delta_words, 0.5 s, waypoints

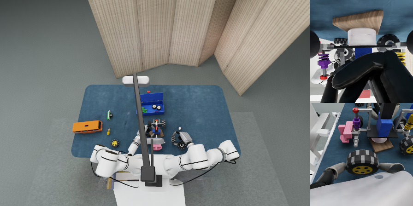R 151 1219 319, -81 58 -2, -1 1 100, 67, tips -4 81 138, -14 139 154, -14 79 81, -30 80 71, -46 83 61. L -22 1209 383, 95 31 3, -3 0 100, 30, tips -1 92 122, 20 122 148, 18 80 81, 34 81 71, 54 79 71. Camera 1288, -1 88 48, 100 1 0

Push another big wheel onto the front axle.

R left 37 down 9 near 18 tipleft 1 close 46t500499500i500500500l500500500 L left 2 down 1 away 1 tipaway 0 close 30t500500500i500499500r500500500l500500500
